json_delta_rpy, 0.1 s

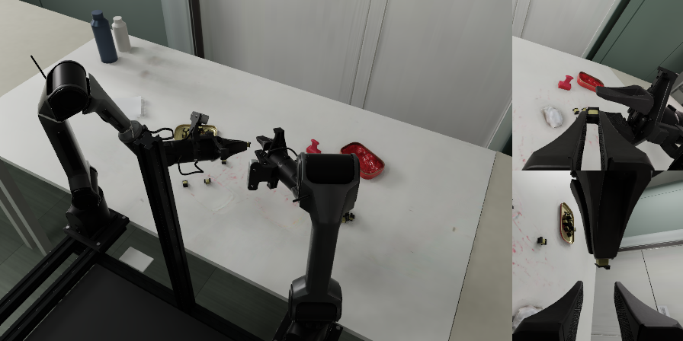R 323 -2 156, 52 84 -18, 26 5 96, 34. L 291 41 166, 75 -63 -19, -47 -72 52, 12. Camera -400 -388 925, 60 33 -72, 49 -87 0

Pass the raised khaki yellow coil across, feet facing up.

{"left": {"position": {"x": 1.1, "y": -0.7, "z": 0.0}, "rotation": {"roll": -7.4, "pitch": 6.6, "yaw": 1.2}, "grip": 0.06}}
